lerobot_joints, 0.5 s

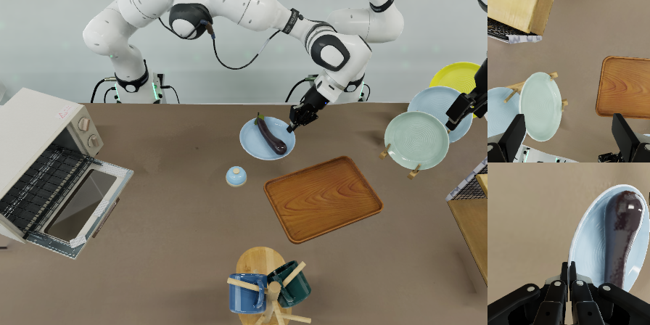R joints 64 51 14 -65 -34 82 59, 274 163 23, 25 -55 -80, 33 -73 60, 4. L joints -6 -8 10 -104 1 97 -17, 516 499 318, -1 0 -100, 41 -91 -1, 86. Camera 1052 -30 901, -59 3 -81, 2 100 2
{"right_j1.pos": 63.9, "right_j2.pos": 51.2, "right_j3.pos": 14.3, "right_j4.pos": -64.7, "right_j5.pos": -33.5, "right_j6.pos": 82.4, "right_j7.pos": 59.1, "right_grip.pos": 5, "left_j1.pos": -6.4, "left_j2.pos": -8.0, "left_j3.pos": 10.5, "left_j4.pos": -103.7, "left_j5.pos": 1.2, "left_j6.pos": 97.2, "left_j7.pos": -16.5, "left_grip.pos": 98}

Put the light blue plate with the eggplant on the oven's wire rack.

{"right_j1.pos": 64.1, "right_j2.pos": 49.6, "right_j3.pos": 14.6, "right_j4.pos": -61.9, "right_j5.pos": -33.1, "right_j6.pos": 78.5, "right_j7.pos": 57.3, "right_grip.pos": 0, "left_j1.pos": -6.4, "left_j2.pos": -8.1, "left_j3.pos": 10.5, "left_j4.pos": -103.9, "left_j5.pos": 1.2, "left_j6.pos": 97.2, "left_j7.pos": -16.5, "left_grip.pos": 98}
